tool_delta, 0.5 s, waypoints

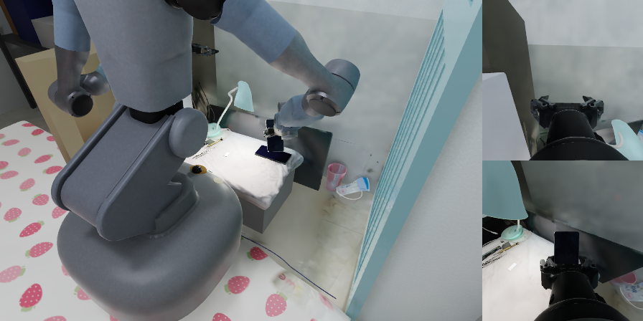R 162 731 1089, -4 70 71, 100 -1 7, 77. L -135 409 1311, 63 24 74, 76 0 -65, 104. Camera 905, 0 63 78, 100 -1 0

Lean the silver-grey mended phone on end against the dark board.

R526533530457520536485
